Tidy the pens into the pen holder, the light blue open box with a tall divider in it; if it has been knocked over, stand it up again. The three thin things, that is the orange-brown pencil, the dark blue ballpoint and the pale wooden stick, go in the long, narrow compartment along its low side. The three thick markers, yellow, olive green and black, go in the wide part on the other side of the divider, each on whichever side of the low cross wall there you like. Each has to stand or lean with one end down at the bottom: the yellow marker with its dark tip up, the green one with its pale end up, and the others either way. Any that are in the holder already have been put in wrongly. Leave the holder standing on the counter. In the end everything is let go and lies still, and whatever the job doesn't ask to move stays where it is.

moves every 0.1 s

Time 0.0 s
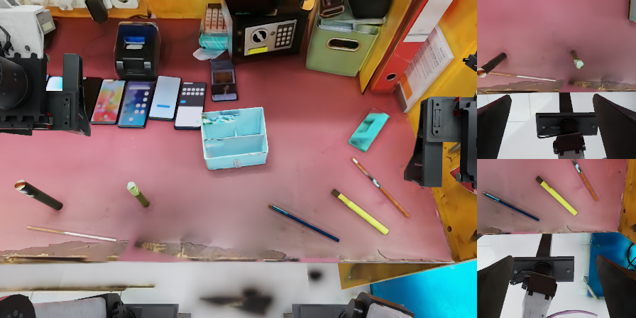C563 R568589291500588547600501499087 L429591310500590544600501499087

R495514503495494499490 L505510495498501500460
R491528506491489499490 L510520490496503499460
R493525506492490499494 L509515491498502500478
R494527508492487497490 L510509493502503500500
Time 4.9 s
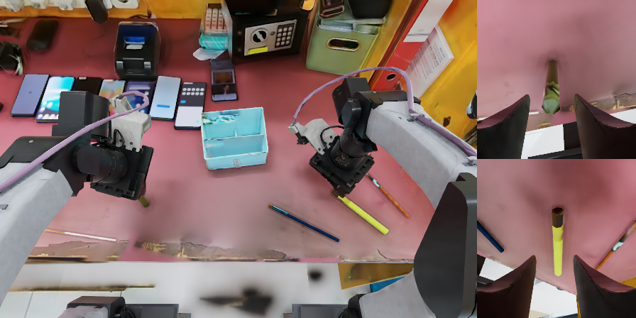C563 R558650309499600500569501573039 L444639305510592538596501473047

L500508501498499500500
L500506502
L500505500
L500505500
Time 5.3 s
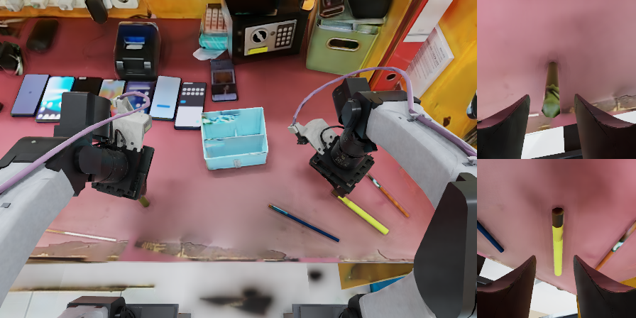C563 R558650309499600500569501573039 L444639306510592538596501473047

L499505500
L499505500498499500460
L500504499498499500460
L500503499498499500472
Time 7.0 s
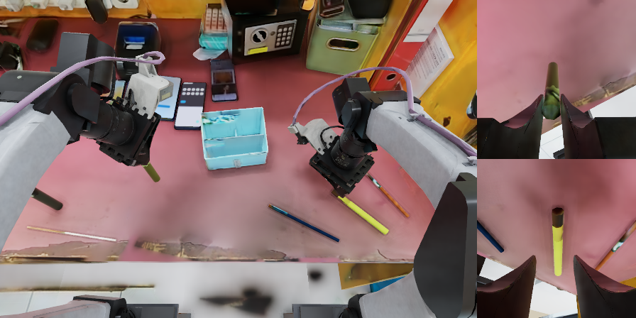C563 R558650309499600500569501573039 L454622316526591533582497443017

L529471525508522496490
L530472525508521496490
L532471526508521496490
L530473525508520495490
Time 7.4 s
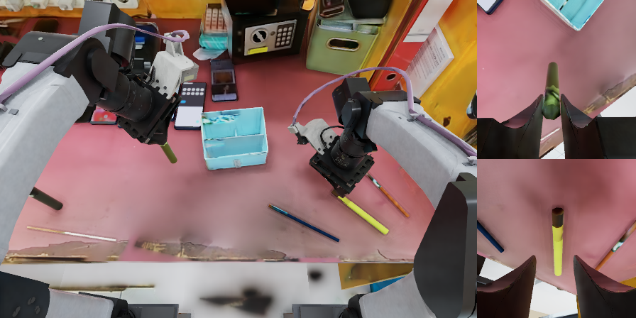C563 R558650309499600500569501573039 L463617324535589529569496428018

L531474525508521495490
L531474525509522495490
L529476523509520495490
L526478518508520495490
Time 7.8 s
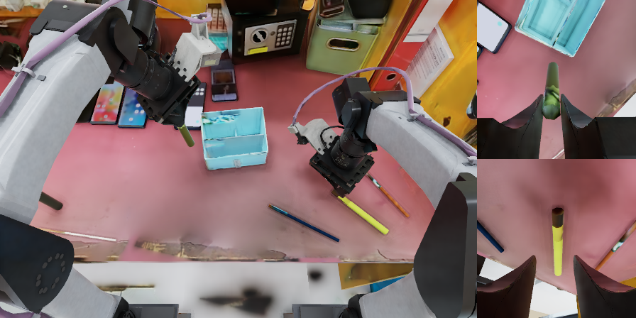C563 R558650309499600500569501573039 L471613331543587525555496417017

L523479516507519496490
L522480515508518496490
L520482513508516495490
L514483508507512496490
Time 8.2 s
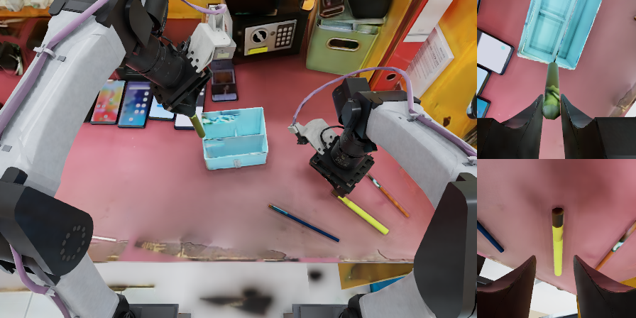C563 R558650309499600500569501573039 L477612335548585520543497410017

L512484507506512496490
L512485506506512496490
L513486508506513496490
L513486507506513496490
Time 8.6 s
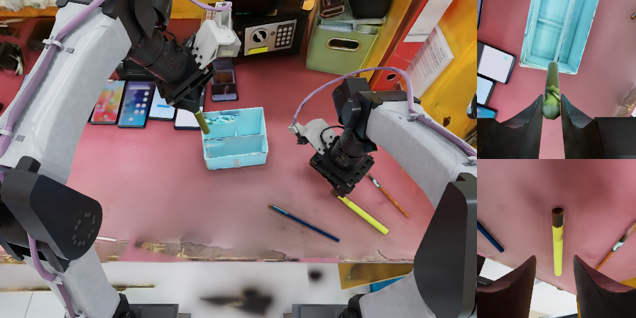C563 R558650309499600500569501573039 L478611337550585517536497407018

L513486507506513496490
L513485506506512496490
L510486505506510496490
L508486503506507496490
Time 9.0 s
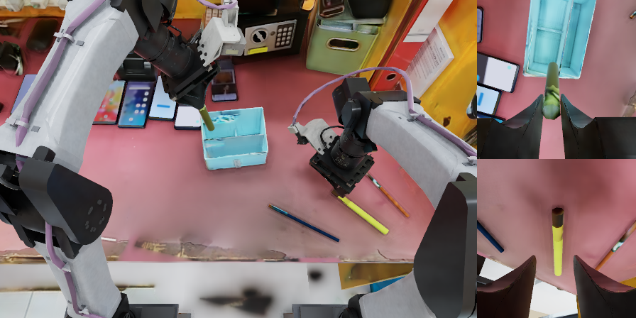C563 R558650309499600500569501573039 L481611339553584513528498404017

L506487501505505496490
L505487501505504497490
L505487501505504497490
L504487501505504497490
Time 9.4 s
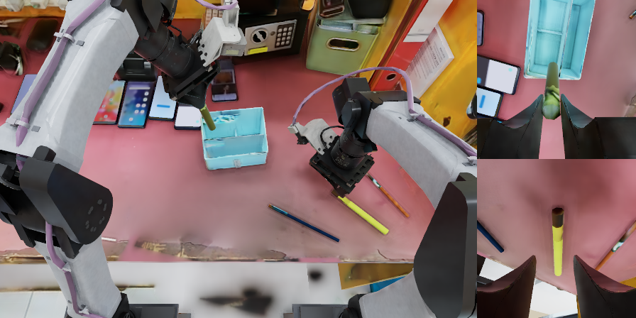C563 R558650309499600500569501573039 L481610339554583513526499403018

L504488501504503497490
L503490500503502498490
L501493499
L500496498
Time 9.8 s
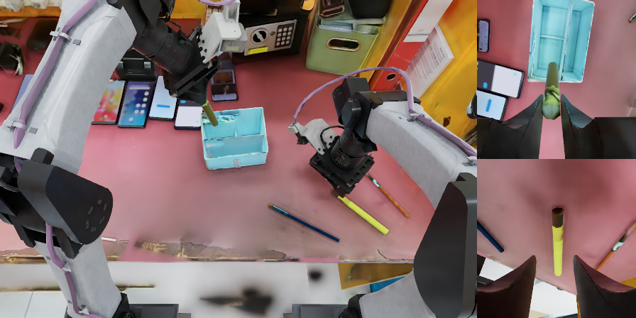C563 R558650309499600500569501573039 L482608339556582514523501403018

L500497498
L500497499
L500497499
L499497499
L499498499
L499498499
L499498499
L499498499
L499498499
L499498499
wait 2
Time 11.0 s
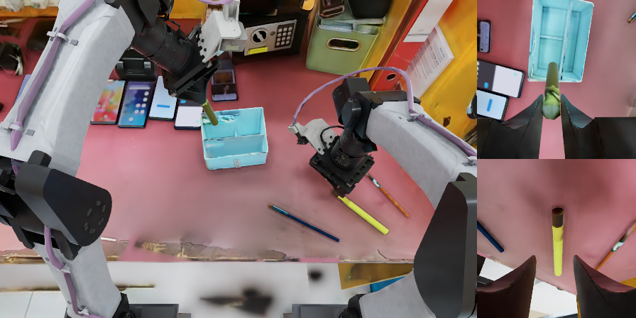C563 R558650309499600500569501573039 L482607339556581515523501403018

hold
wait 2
R499515498497500500500 L501504503500503500490
R497529495495500500500 L501506507501507499490
R497532492493500500500 L502506508501508499490
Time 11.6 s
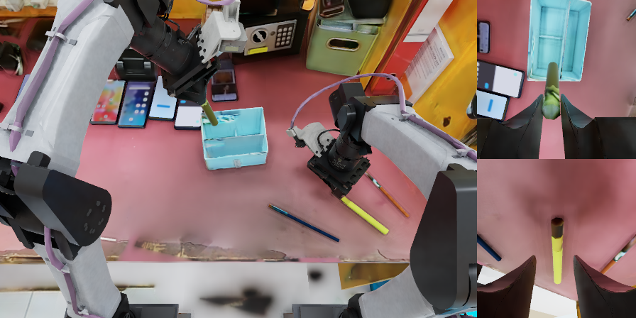C563 R557656309499600497568502573039 L482606339557581514520503402018

R497528495496500500500 L502515505500509499490
R498523504501501500500 L501528499496508499490
R499518506503501500500 L500537498495506500490
R499515503 L500536499496504500490
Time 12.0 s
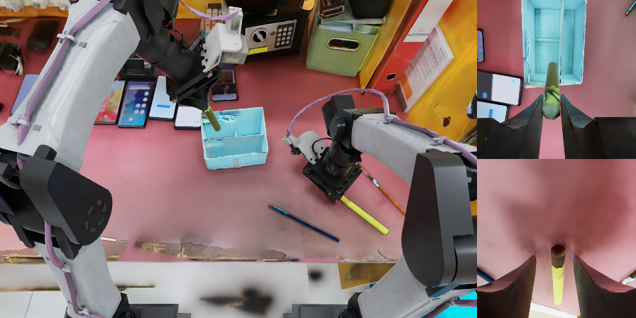C563 R557663310500600498568502573039 L483613338558581509513501401017

R500509501 L499533498498502500490
R500505502501500500500 L499531496
R500505502 L498533495498500499490
R499505501 L498535495
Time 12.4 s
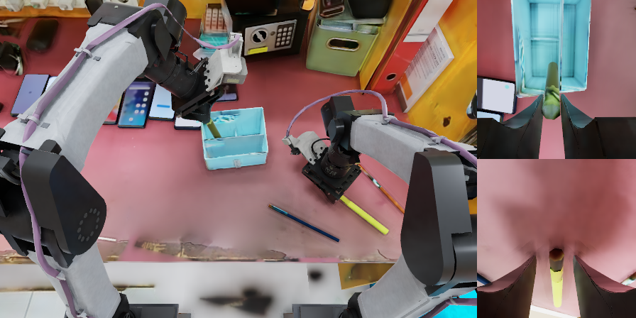C563 R557664310500600499569501573038 L483624338558581508513501401018

R499505500 L499536497
R499505500 L499535497498500500490
R499505500500500501461 L499528499500500499490
R499505500500500501461 L499522500
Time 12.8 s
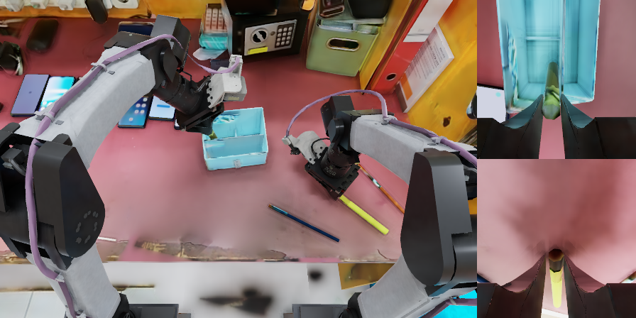C563 R557664311500600499569500573016 L483635338558581508513501401018

R499503500500500501482 L500511501501500499490
R499502499499500501487 L500504503
R499503499499500501487 L500502502
R499503499500500501487 L500502501
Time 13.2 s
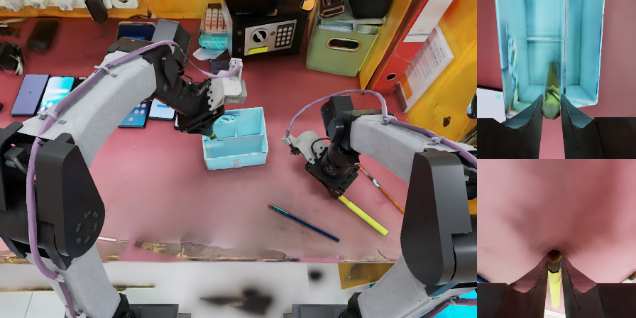C563 R557664311500600499569500573013 L483636339558581509513502401018

R499489504502500501490 L500502501501500499514
R499475509504500501490 L500502501501500499511
R499468505507502504490 L499503499500500499509
R499462506512504507490 L499503498
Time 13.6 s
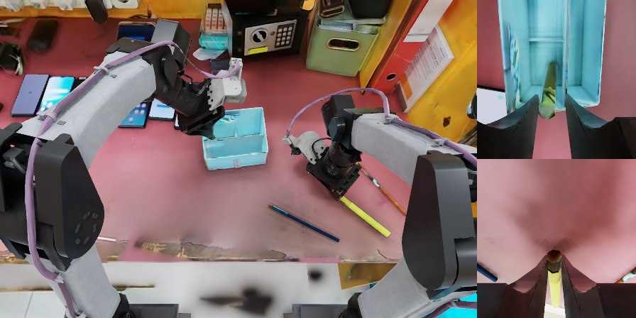C563 R557661310500600499569500573013 L484636339558581510513503401028

R494458511517506512490 L494487503502500499500
R490461512518507515490 L490470508504499499500
R485464513517507517490 L484451509506499499500
R481465514517507517490 L480437514509499498500
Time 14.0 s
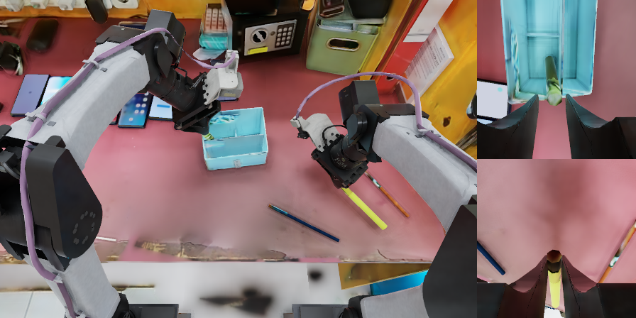C563 R554650314489598517572496569013 L481628338558581509513501401028

R477463517517507518490 L479450500505495499500
R476460517516507518490 L481469488500491500500
R475459518515507517490 L476483482497484501505
R474456521516507517490 L469491483496477501504
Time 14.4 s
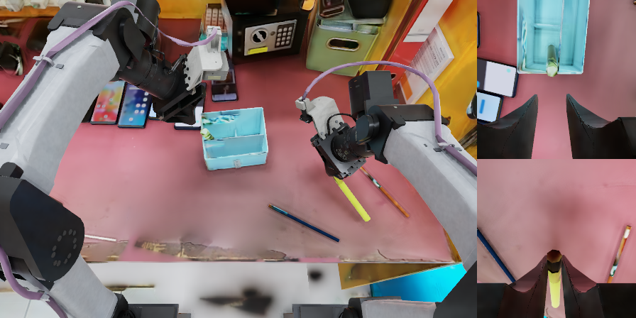C563 R548642318477592532577497563013 L475616334558579516521504402031

R474453523516507516490 L460496485496474501505
R473450523516505515490 L456497485496473501500
R477456519514504513490 L463499488496478502500
R479459517513503512490 L463500488496480502500
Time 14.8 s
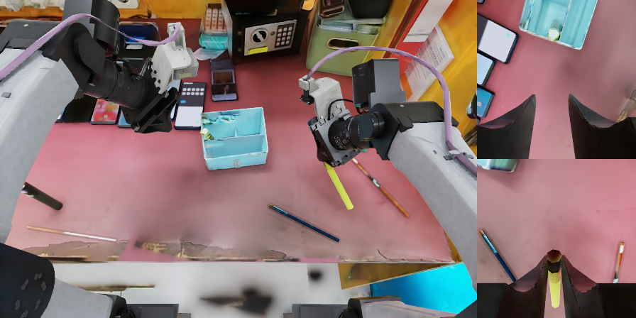C563 R542634323470585543581499558013 L464613329553580529543503410034

R480460516512503511490 L461501487497480502500
R480459517513503510490 L457502486497480502500
R480457517513503510490 L456500485498480502506
R481457516513503510490 L456501484498481501506
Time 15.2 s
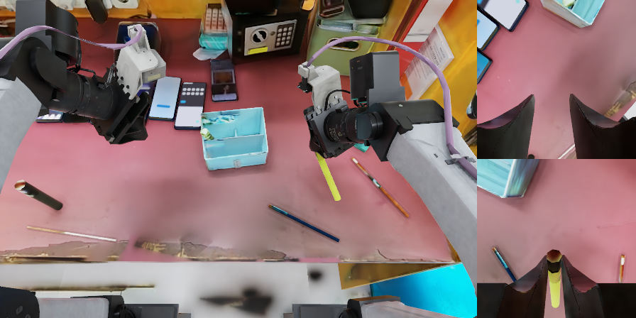C563 R537629327466579550583501556013 L451612324547580538560503420038

R482457516513503510490 L456503483497481501500
R487463512511502508490 L469504489497487501500
R487464511510502508490 L470505488497488501500
R486463512511502508490 L466506484496487501500
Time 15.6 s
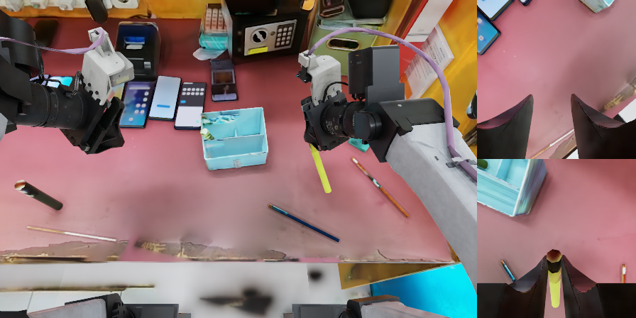C563 R534625330463575555585502553013 L441611320541580544571503429040

R484460513512502509490 L458506480496484501500
R488463510510501507490 L470504486497488501500
R489462510510501507490 L470505486497489501506
R488462511511502507490 L466507484496488501506
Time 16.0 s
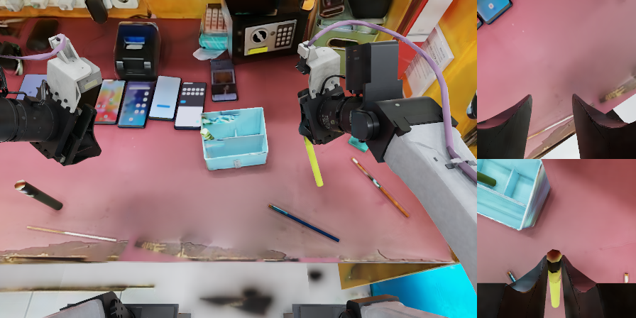C563 R531622332461570559586504551013 L430611315534580549580502441044

R487460512512502508490 L459507480496486501500
R490464509510501507490 L471506486497491501500
R492464508510502506490 L471506485498491501500
R491463509510502506490 L467508483498489500500
